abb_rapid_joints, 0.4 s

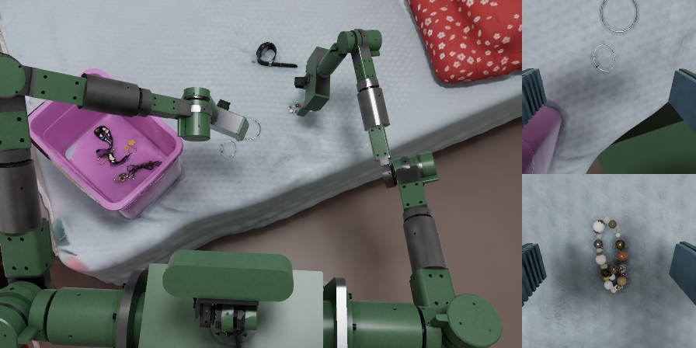R joints 164 -91 -114 -32 38 99 -71, 655 -142 63, 0 26 -96, 100 -4 -1, 86. L joints -37 88 36 -104 -110 47 -67, 480 73 189, 23 -10 -97, -35 -94 1, 86. Camera -42 -31 1237, 36 0 -93, 4 -100 2
T_ROB_R: MoveAbsJ [164.0,-91.3,-113.6,-31.8,38.1,99.1,-71.2], vmax, fine, tool0;
T_ROB_R: g_MoveTo 85.8;
T_ROB_L: MoveAbsJ [-37.1,87.9,35.9,-103.9,-109.8,47.4,-67.3], vmax, fine, tool0;
T_ROB_L: g_MoveTo 86.0;

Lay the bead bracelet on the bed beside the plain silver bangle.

T_ROB_R: MoveAbsJ [164.1,-91.4,-113.7,-32.0,38.1,99.0,-71.4], vmax, fine, tool0;
T_ROB_R: g_MoveTo 82.6;
T_ROB_L: MoveAbsJ [-37.2,88.0,36.1,-103.8,-109.5,47.2,-67.6], vmax, fine, tool0;
